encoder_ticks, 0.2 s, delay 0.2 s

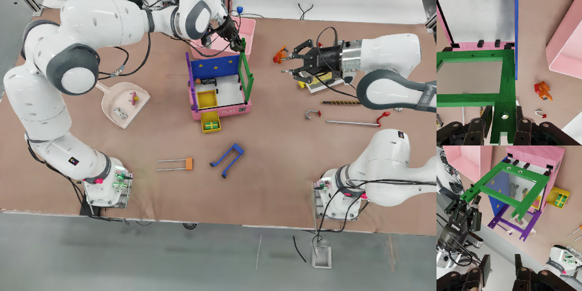R joints 73 -58 -38 -165 8 165 93, 321 -196 426, 21 83 -51, -82 -14 -56, 32. L joints -32 22 -16 -98 -23 146 -130, 509 -53 301, 8 -55 -83, 98 20 -3, 30. Camera -207 10 1090, 32 1 -95, 5 -100 1
2880,1383,1616,167,2136,3927,3109,32,1680,2304,1866,935,1785,3704,572,30

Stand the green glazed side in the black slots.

2880,1383,1616,167,2136,3927,3109,32,1674,2326,1867,949,1796,3714,578,0
